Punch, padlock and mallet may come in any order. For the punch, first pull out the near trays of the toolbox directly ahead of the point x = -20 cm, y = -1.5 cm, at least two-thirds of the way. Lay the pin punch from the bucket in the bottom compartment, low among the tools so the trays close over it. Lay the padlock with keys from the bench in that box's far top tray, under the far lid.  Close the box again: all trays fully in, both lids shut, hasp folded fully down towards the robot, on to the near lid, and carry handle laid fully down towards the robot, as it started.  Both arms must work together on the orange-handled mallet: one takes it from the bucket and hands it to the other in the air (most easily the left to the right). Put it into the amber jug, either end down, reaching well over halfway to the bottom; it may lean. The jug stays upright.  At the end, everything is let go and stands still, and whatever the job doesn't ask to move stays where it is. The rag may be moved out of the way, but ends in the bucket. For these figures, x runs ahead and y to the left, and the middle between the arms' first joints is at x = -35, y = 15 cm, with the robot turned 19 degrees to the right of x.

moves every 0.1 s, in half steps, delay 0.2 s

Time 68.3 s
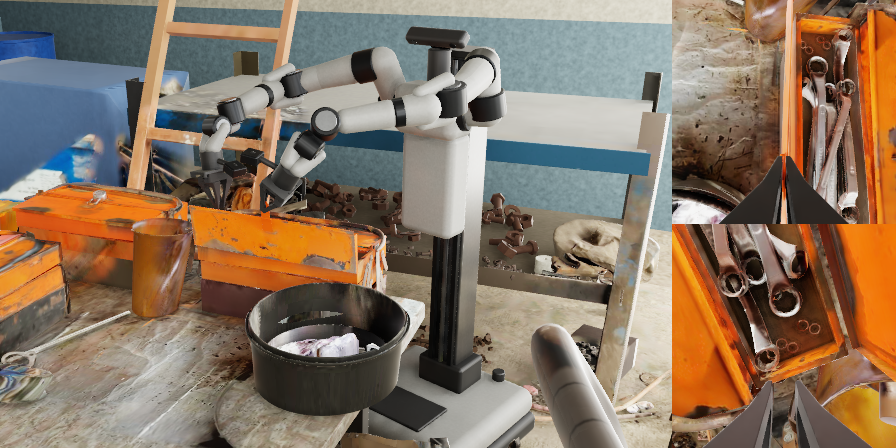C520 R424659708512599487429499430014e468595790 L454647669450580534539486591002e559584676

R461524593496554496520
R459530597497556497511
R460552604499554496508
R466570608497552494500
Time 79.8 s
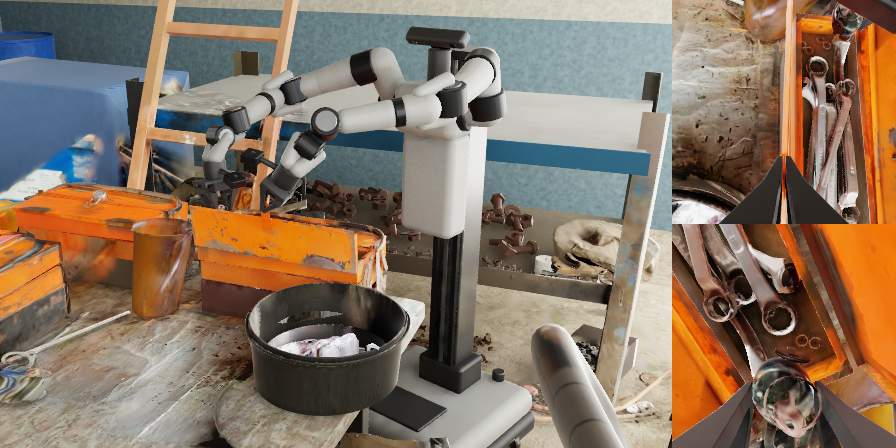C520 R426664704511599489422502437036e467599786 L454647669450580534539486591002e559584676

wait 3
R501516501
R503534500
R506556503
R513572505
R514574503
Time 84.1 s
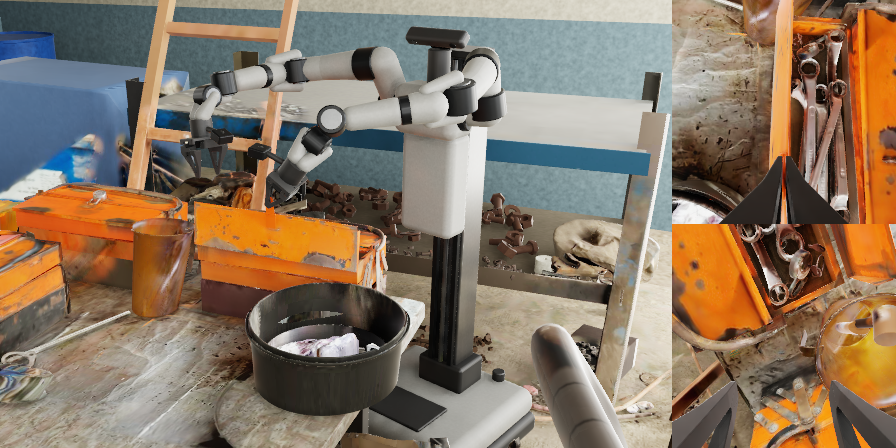C520 R416642723510598485425497434055e470587800 L456646674447580529539492592002e564583673

R483468600477486516508 L531548575490500504499
R488486579484492509500 L524554556493498504498
R496500534491496502500 L513544535496496504498
R497508514 L507538523497496503498
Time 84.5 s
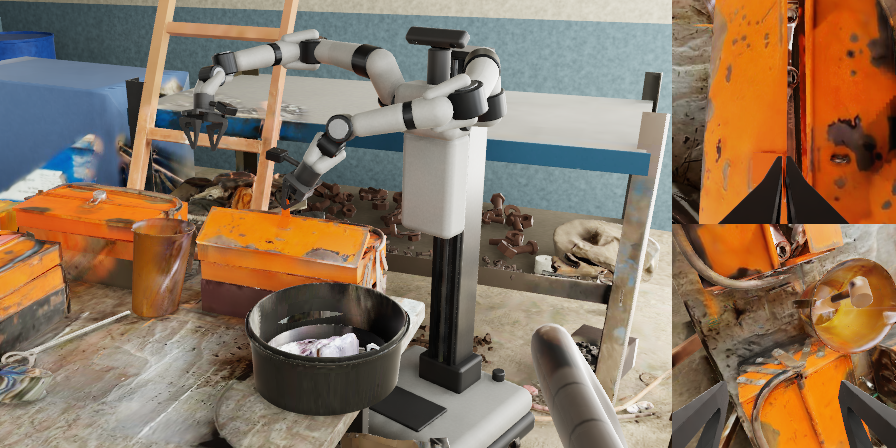C520 R410631745499594466436474428067e481575817 L465654693448581526541498591002e569584671

R497508503 L504530516
R499508501 L501526510
R499508501 L500518506
R499506501 L500514503
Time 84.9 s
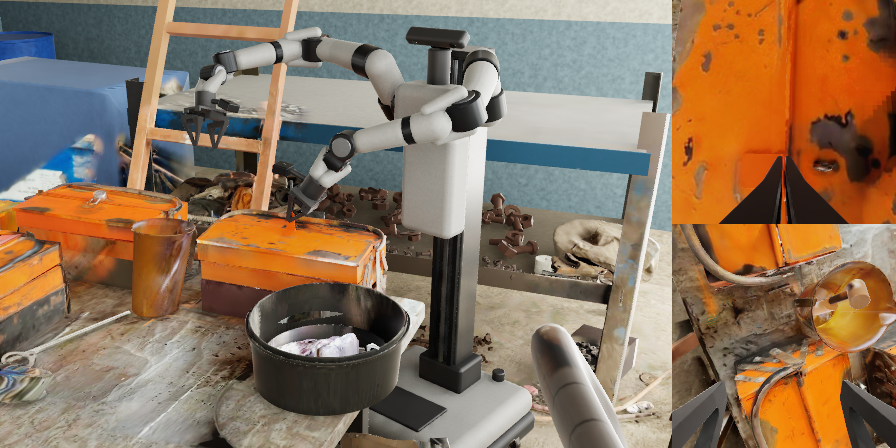C520 R411630748500593462439470427069e483573819 L467665699446581524539500592002e568590670

R499504501 L504504510499500501522
L510502520497500500522
L513496526499500501536
L503480521498498504522
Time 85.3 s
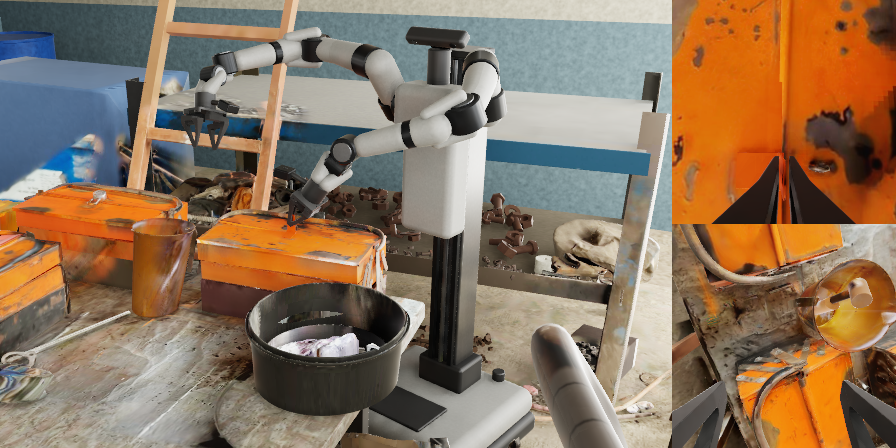C520 R411630748500593462439470427069e483573819 L468667700446581523539500592006e568592670

L503486519497498503515
L501492510497496503505
L495498507496496504500
L495502507496498504500
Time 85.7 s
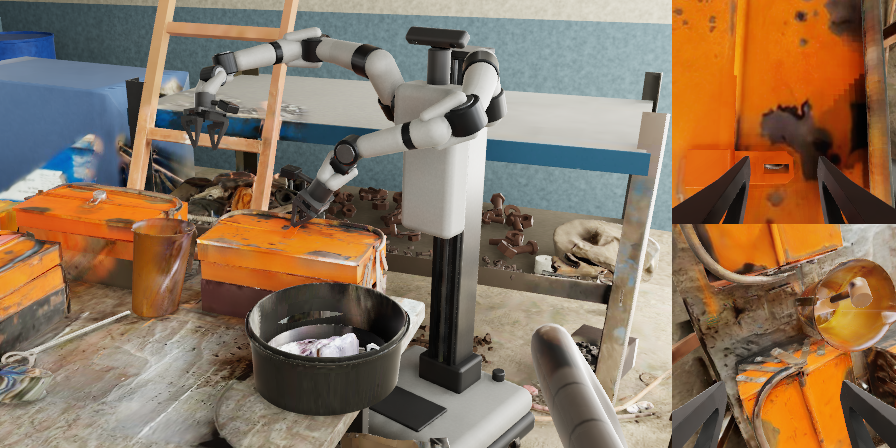C520 R410631748500593462438470427069e483573819 L472669708447581525541499591044e568593670

L491498502
L490498501
L490500501
L491502502
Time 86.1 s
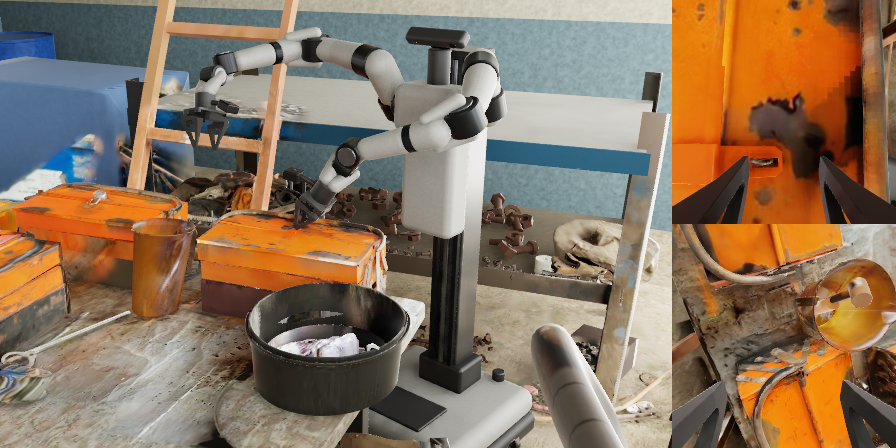C520 R410631748500593462438470427069e483573819 L473671709447582523540500592045e568594670

L493504504
L493508504
L499488501
L501468499e506466503
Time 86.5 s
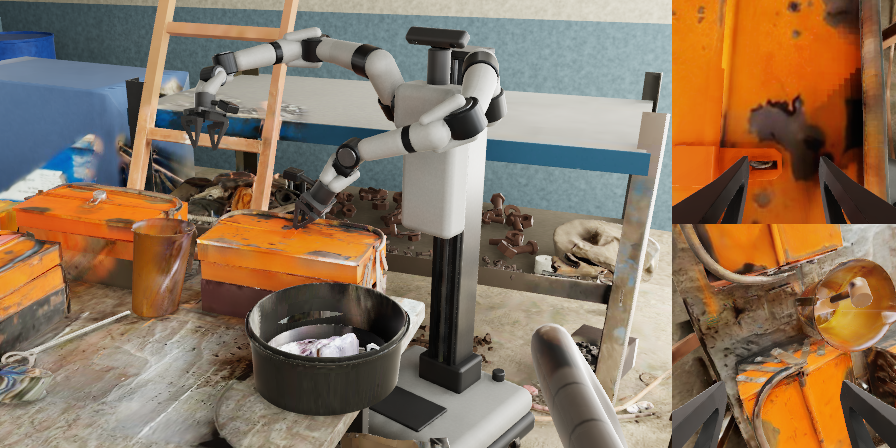C520 R410631748500593462438470427069e483573819 L473671709446581523539501592045e568594670

L520442498501498501507e524444502
L529418490498498504507
L550404487495498507512
L574404489494496505508
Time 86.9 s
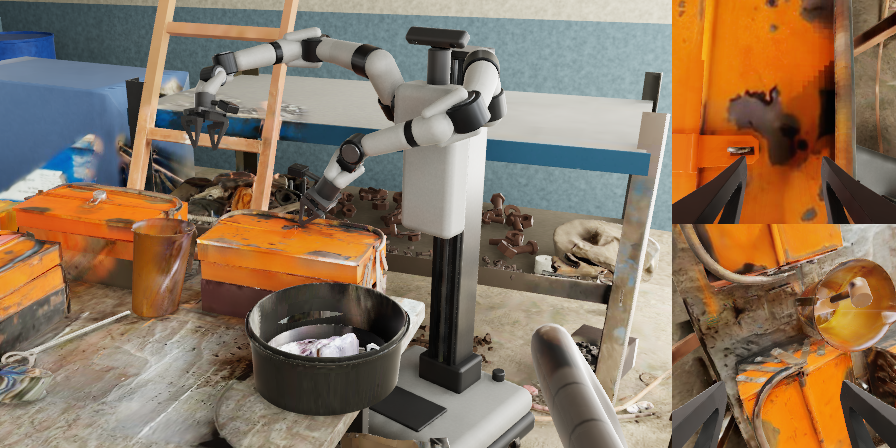C520 R410631748500593462438470427069e483573819 L478667713448582525541497591049e571589670

L587400491494496505512
L587404485491494505508e612406530
L572422483493494504509e596416540
L549432488494496505505
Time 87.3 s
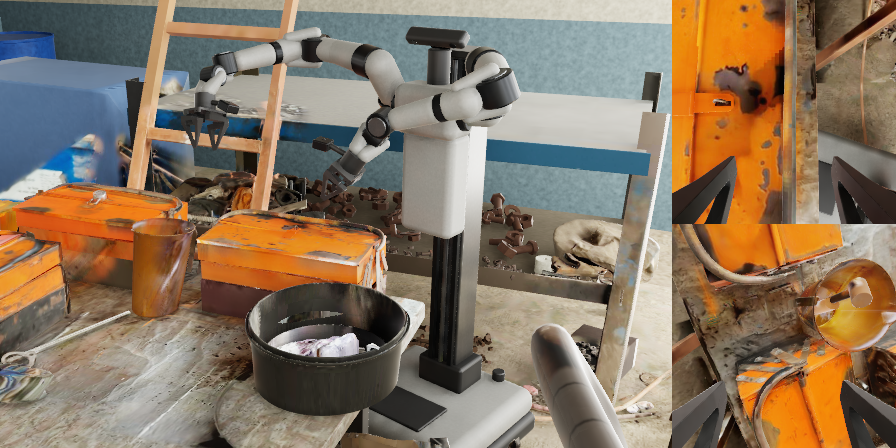C520 R410631748500593462438470427069e483573819 L494651715448581526541497591063e587576671

L513454488495498507500
L498474489497498506500
L491484490497498506500
L489484491496498504500
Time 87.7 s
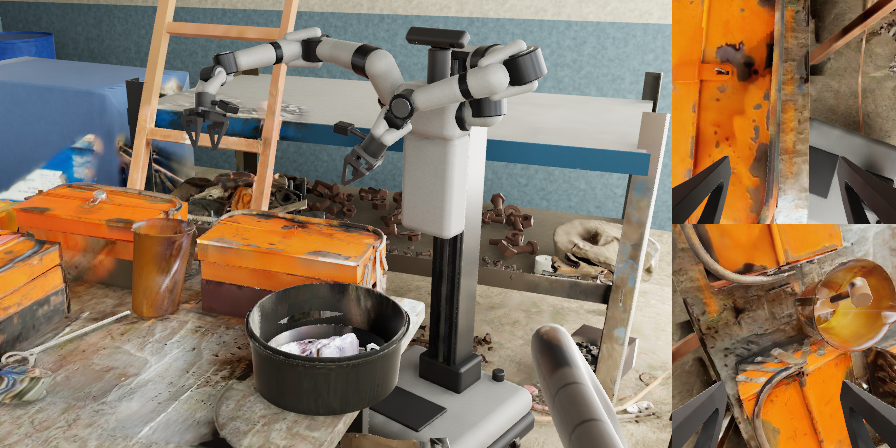C520 R410631748500593462438470427069e483573819 L505643715447581524540498592069e600566676

L488484490496498504500
L488484490496500504500
L492490491
L495492494
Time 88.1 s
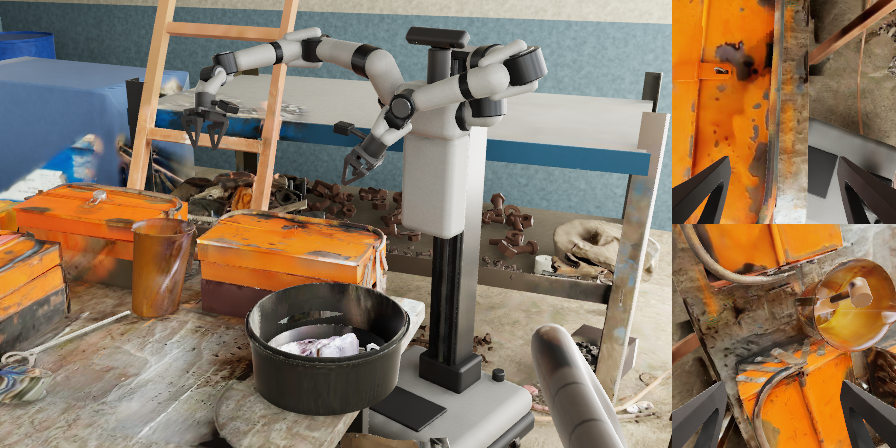C520 R410631748500593462438470427069e483573819 L505643715447581525540498592069e600566676

L494494497
L496496498
hold
hold
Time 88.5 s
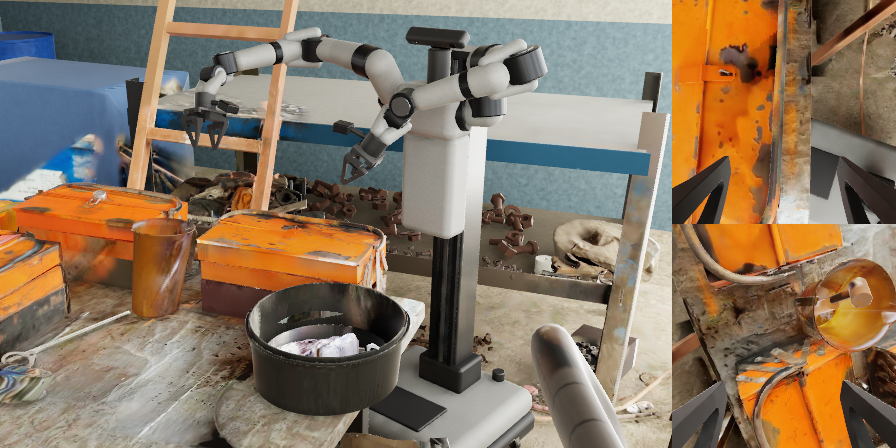C520 R410631748500593462438470427069e483573819 L504642714447581524539499592069e600566676

hold
hold
hold
hold
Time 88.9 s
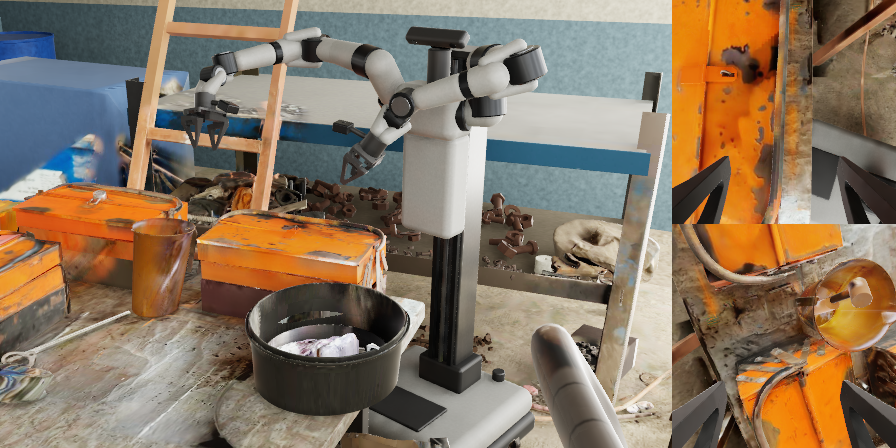C520 R410631748500593462438470427069e483573819 L504642714446581524539499592069e600566676

hold
hold
hold
hold
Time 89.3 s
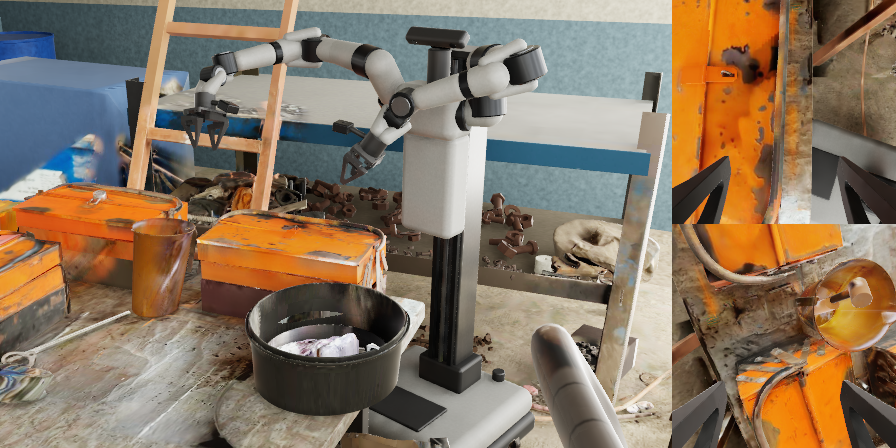C520 R410631748500593462438470427069e483573819 L504642714446581524539499592069e600566676

hold
hold
hold
hold
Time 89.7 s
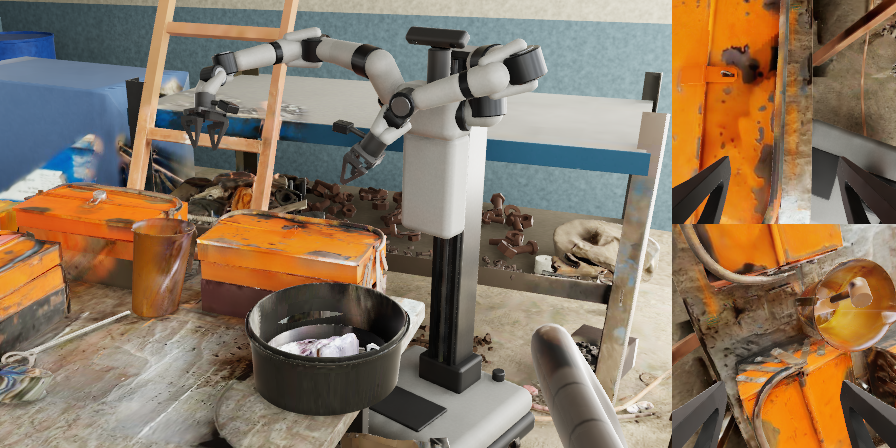C520 R410631748500593462438470427069e483573819 L504642714446581524539499592069e600566676

done
